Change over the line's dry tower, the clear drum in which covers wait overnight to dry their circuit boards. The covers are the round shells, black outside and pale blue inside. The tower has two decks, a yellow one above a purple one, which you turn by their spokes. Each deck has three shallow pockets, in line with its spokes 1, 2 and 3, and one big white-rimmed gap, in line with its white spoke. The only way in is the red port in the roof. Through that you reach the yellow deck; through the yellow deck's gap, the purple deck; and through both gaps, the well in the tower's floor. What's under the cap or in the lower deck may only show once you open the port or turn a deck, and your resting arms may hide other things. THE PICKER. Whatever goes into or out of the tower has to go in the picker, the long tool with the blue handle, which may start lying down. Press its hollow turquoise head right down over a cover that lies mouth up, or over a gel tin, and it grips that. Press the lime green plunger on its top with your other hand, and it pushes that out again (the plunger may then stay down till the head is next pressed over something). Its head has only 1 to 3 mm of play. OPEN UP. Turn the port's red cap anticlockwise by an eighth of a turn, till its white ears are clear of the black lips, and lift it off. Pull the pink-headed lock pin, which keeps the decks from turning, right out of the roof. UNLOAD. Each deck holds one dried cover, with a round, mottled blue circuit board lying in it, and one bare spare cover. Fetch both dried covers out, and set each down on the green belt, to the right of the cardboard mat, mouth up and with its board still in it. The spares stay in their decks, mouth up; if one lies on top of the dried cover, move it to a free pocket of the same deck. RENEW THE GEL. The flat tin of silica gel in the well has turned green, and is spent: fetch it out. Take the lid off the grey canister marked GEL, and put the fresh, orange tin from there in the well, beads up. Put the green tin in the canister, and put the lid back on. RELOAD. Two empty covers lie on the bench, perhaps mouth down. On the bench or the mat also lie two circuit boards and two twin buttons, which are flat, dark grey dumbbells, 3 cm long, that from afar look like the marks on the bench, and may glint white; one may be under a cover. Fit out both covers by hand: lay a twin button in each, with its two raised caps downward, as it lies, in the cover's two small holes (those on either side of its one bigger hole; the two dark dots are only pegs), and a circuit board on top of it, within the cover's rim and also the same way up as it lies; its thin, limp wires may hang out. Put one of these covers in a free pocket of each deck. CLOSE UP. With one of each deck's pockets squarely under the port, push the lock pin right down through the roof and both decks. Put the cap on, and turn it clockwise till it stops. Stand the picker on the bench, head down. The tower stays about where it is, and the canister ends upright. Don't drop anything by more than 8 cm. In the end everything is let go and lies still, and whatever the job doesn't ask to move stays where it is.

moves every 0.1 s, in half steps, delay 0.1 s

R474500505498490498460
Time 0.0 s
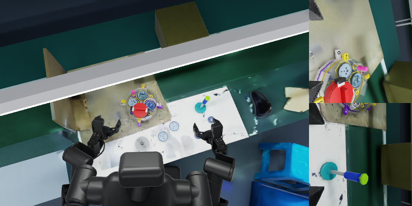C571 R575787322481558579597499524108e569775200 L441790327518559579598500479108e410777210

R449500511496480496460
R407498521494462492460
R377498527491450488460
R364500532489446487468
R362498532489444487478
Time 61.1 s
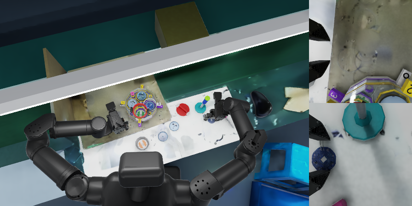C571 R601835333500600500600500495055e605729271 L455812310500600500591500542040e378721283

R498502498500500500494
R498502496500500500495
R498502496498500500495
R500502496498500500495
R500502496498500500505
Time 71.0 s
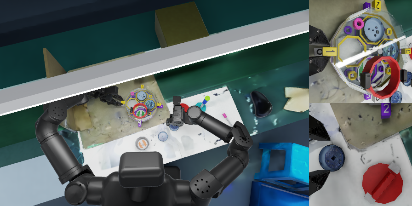C571 R537823321500600500600500495059e599735275 L451816357555584497494500400023e395705298

L472458502500500500511
L485440485500476500509
L508432464500452500500
L541438438500440500500
L558450431500434500500
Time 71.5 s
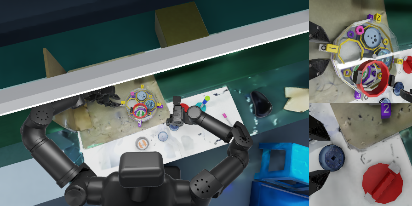C571 R537823321500600500600500495059e599735275 L449805353553584511520501402033e387694291

L566466420498436498500
L566474422498436498500e474504473
L568488422498434498500e486526497
L572498420498432496500
L568516416498432496500
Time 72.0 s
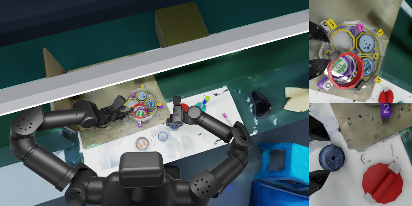C571 R537823321500600500600500495059e599735275 L463798337535583543575502434034e382692285

L567530414496434498500
L567544414494438496500
L568550420494440496500
L549562451494460496500
L537568484494480496500
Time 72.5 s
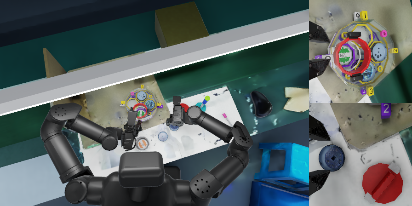C571 R537823321500600500600500495059e599735275 L477805322506583556599501488034e399712301

L511556515498490500500
L507544520e527512509
L501526512e516500507
L498510504
L500502502
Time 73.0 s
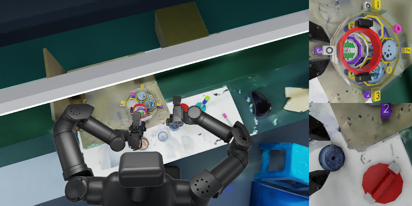C571 R537823321500600500600500495059e599735275 L481815323504584555600500494034e408721304

hold
hold
L476500507500514502488
L451500513500530502488
L429496522502542502491
L423496528502550504500
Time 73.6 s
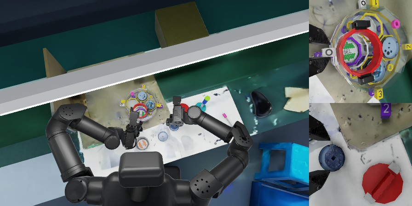C571 R537823321500600500600500495059e599735275 L476816324513584553597499477025e400714301

L422496536502554504500
L424498544502554504500
L427498554504552504500
L431498562504552504500
L438498568504552504500
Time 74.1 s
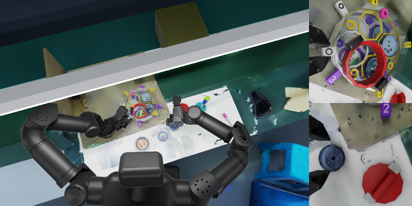C571 R537823321500600500600500495059e599735275 L462816331539584538572498430023e386697290

L444500573504552504500e496492494
L454500577504554504500e509506510
L462502578504552502500
L476502575504554502500
L484502575502556502500
